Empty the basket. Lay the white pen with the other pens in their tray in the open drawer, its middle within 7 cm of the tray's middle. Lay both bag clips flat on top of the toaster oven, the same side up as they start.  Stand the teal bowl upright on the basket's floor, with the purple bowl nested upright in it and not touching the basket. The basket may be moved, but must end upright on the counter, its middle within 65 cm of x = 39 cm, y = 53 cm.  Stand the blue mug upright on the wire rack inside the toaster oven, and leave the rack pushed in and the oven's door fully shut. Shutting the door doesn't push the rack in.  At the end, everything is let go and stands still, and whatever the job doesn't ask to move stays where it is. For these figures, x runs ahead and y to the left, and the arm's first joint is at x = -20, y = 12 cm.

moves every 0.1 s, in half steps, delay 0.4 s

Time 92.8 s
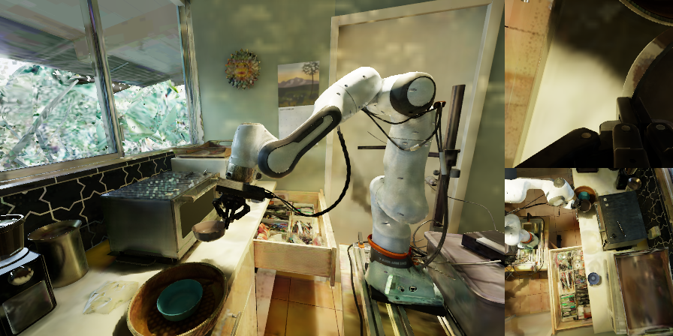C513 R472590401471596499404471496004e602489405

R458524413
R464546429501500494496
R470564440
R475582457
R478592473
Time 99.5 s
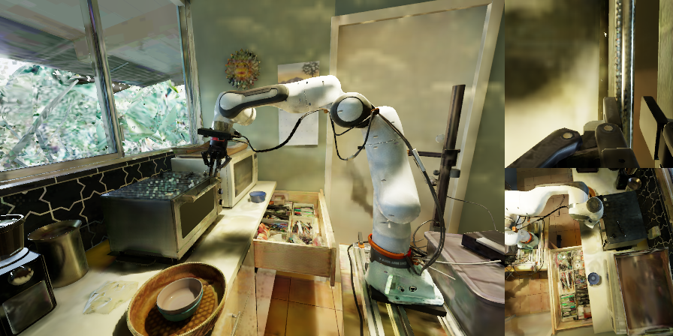C513 R454558457478595479404483522020e580497424

R502500498500500500522
R502500500500500500512
hold
hold
hold
hold
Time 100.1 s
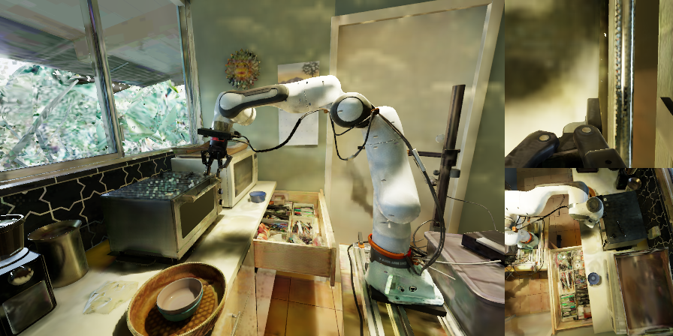C513 R454558457478595479404483522042e580497424

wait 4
R498514500
R494530501
R490544502
R484556502
R479560505
R477562506
R477560506
R477558506
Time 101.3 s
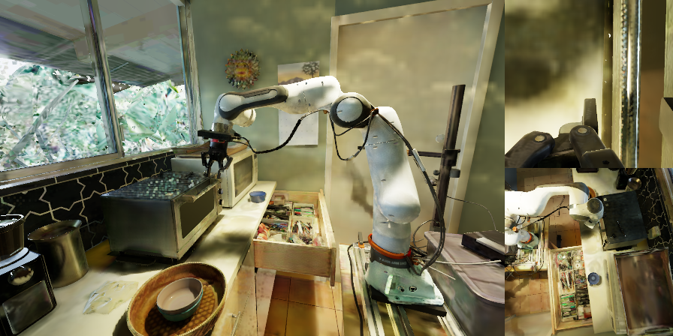C513 R455560457479595478404484522044e579498424

R490550504504502510500
R506544499504502515500
R537536490505502521500
R568530483508500523500
R594528479508502525500
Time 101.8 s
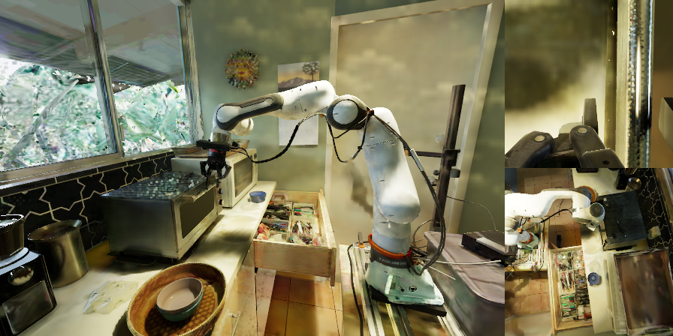C513 R453570458480595478404485522044e577499425

R609528475508502525500
R617540473510502523500
R619548473510502523500
R613556474510502523500
R608562477510502523500
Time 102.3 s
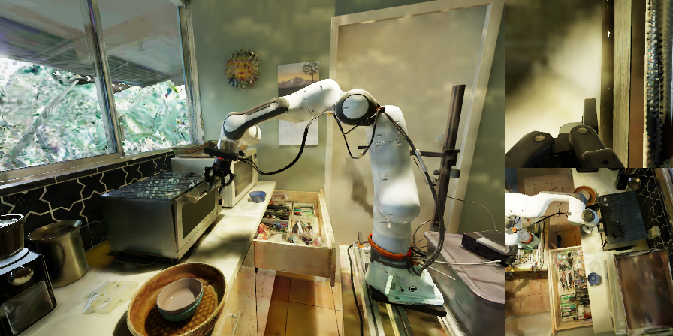C513 R456577457469593479406474522044e584495422

R600568480512502522500
R594574481512502522500
R584582483512502522500
R579588486512502522500
R569594489511502520500
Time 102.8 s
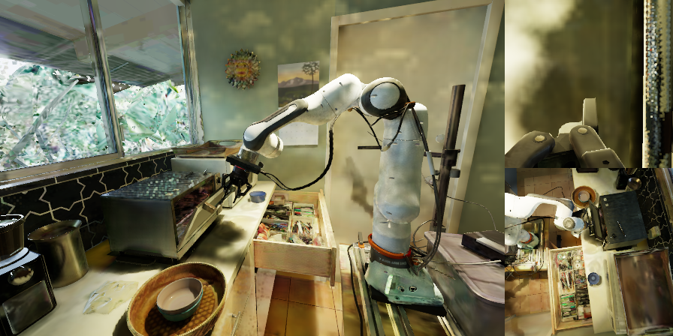C513 R472586453456588481411460522044e599489414

R562598492511502519500
R552596498513500516500
R541586506512502514500
R530574511514502510500
R521552517513502504500
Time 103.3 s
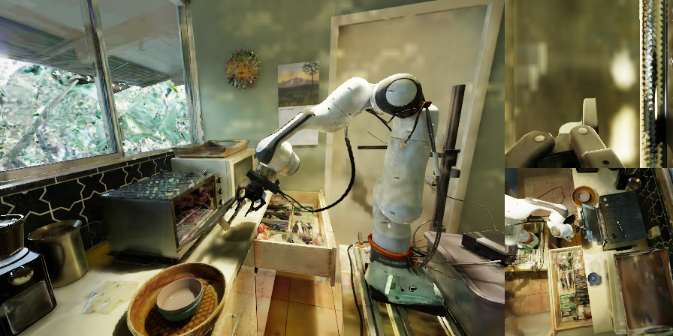C513 R483600449443580483419446521044e605488411

R517544518511502502500
R513538516511502502500
R511534517511504502500
R511534517509504503500
R508532515508502501500
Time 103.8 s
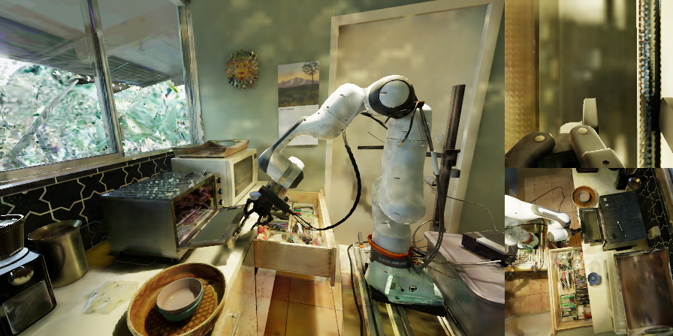C513 R488613447435574485424438520044e601489413

R506530515508502501500
R504528515506502501500
R504528514
R504522514
R504516514
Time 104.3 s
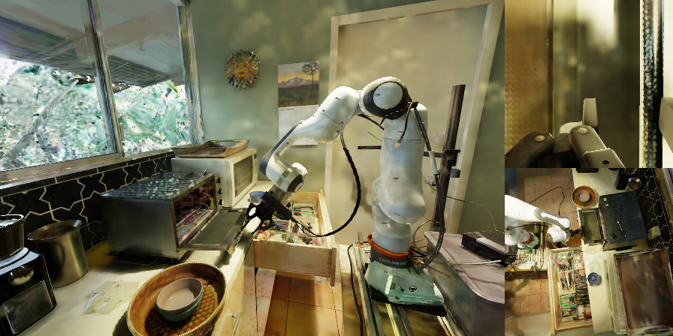C513 R489617447432572487427434519044e598489414

R502510514
R502506514
R502506512
R501504508
R501502506
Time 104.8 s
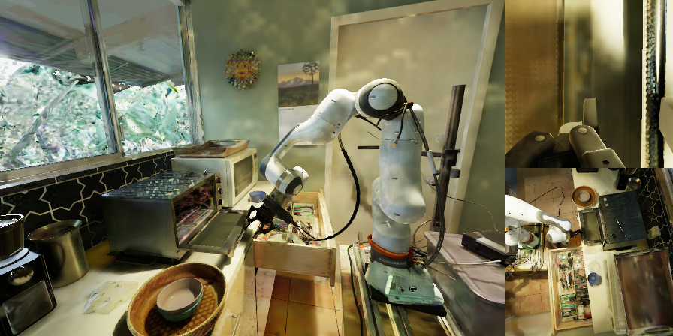C513 R490621447431572488427434518044e595490415

hold
hold
hold
R508504501
R516508498502500502500
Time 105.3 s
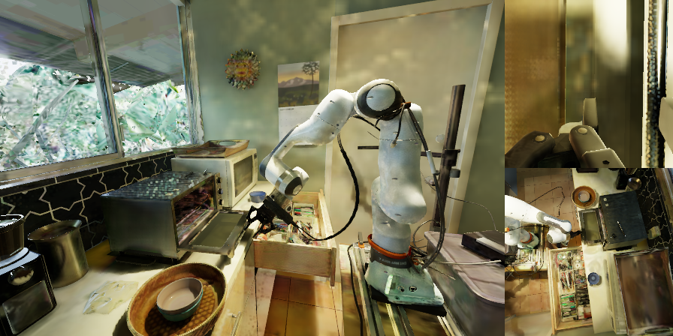C513 R490621448431572488428433518044e595490415

R531490493
R547472491
R551448490500500502500
R549424488501498506500
R528396496502498514500
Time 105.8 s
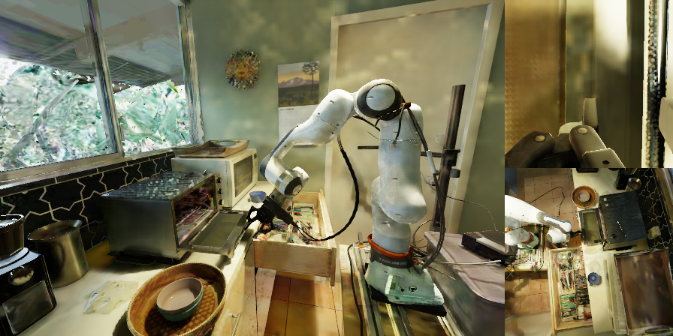C513 R490621449431572489428433517044e595490415

R511378502503498520500
R488382512503500522500
R469392519501498522500
R436418528501498520500
R403438540501498518500
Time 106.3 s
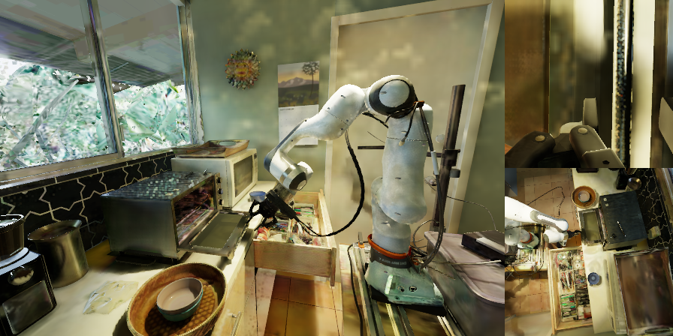C513 R492612450428569491431429516043e603488413

R372456549501496518500
R351472558501496518500
R352486560501496518500
R358494561501498516500
R379498554500498514500
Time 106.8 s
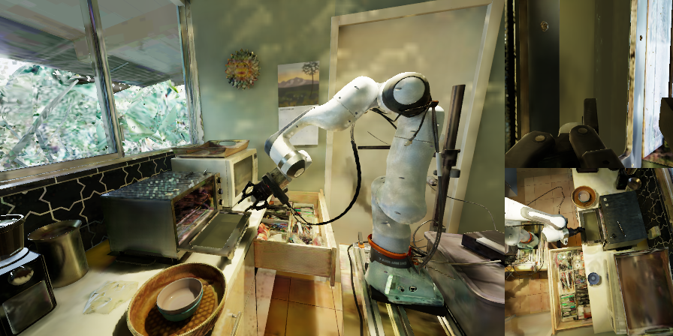C513 R483593454419559494441420514043e611488411

R396496545500498512500
R422496533500498510500
R441496525500498510500
R464498514499496508500
R481500507499496506500
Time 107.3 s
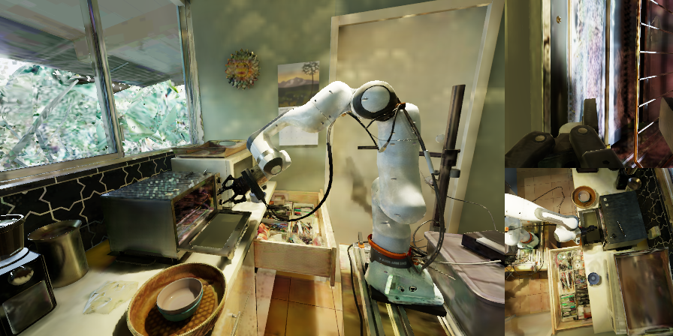C513 R459586463413550495450414512043e593491417

R492500503
hold
hold
hold
hold
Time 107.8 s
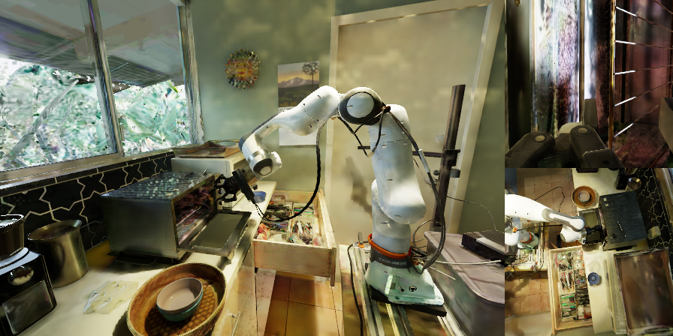C513 R448585468412547496453412510043e584494420

R504504497
R503504495
R503504493
R503502491
R503502493
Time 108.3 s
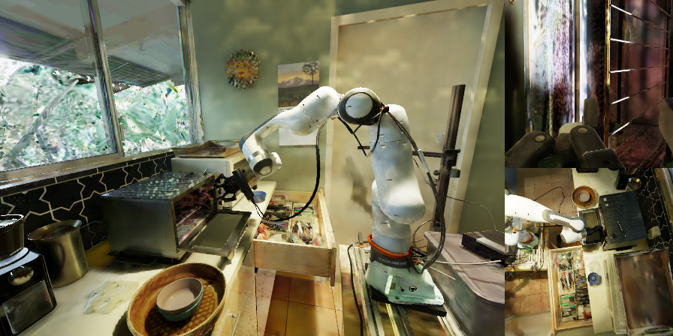C513 R448585469411545495455411511043e584494420

R505500495
R506500499
R504498501
R504498499
R504496499
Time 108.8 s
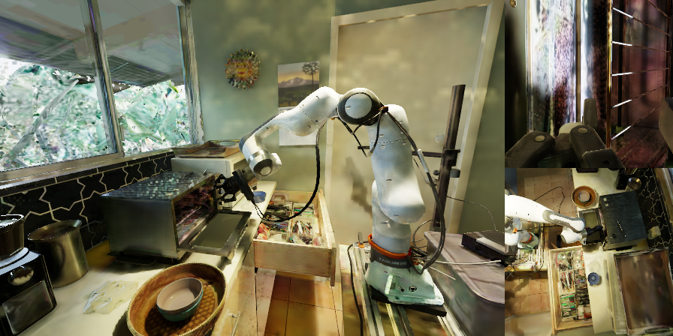C513 R447585468411545494455411511043e584495421

R502496498
R502496498
R483506497
R465516495
R465518497
R452524502
R444528507
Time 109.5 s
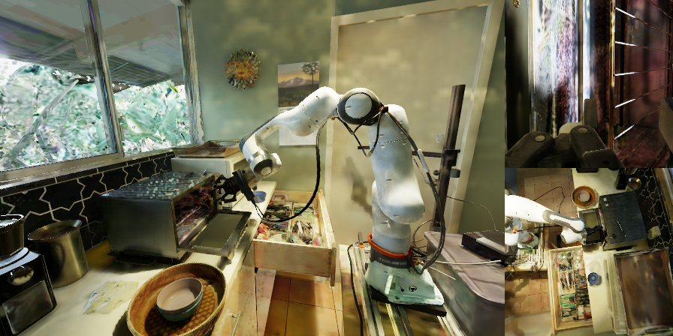C513 R448586468411545494455412511043e584495421

R441530509
R449526510
R451526510
R455522509
R457520509
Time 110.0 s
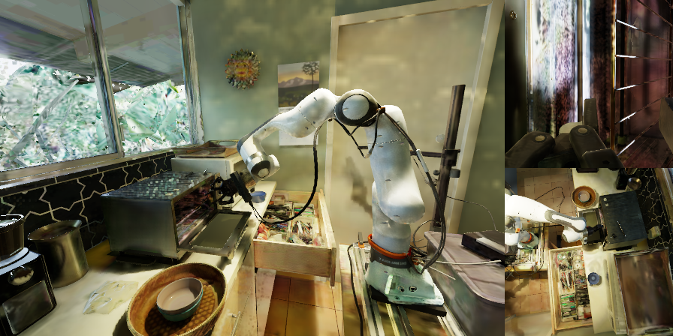C513 R444587466411544493455411511043e581496421

R459520509
R461520508
R461520508
R463520508
R467518509
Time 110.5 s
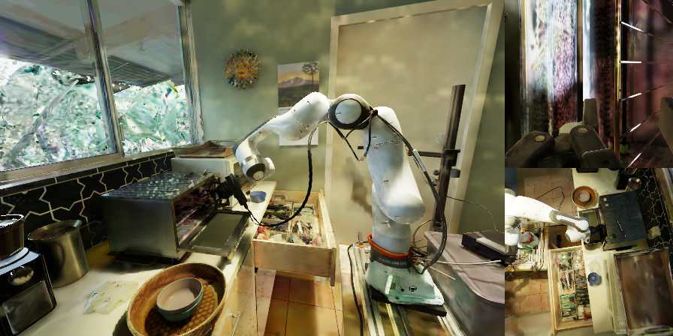C513 R439590466411544492455411511043e577498423

R473516508
R477514510
R481512509
R481510509
R481510509
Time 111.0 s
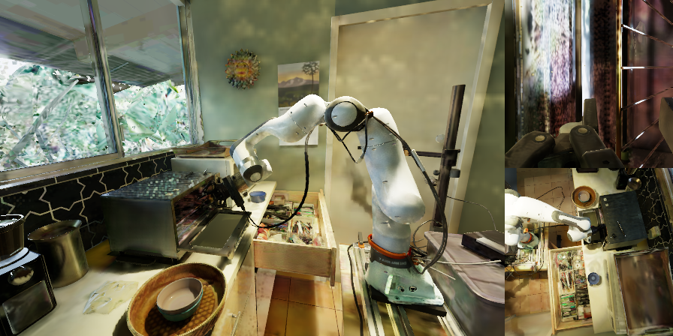C513 R436591466410544492456411511043e574500423

R483510507
R487510506
R493506505
R499502506
R503498506
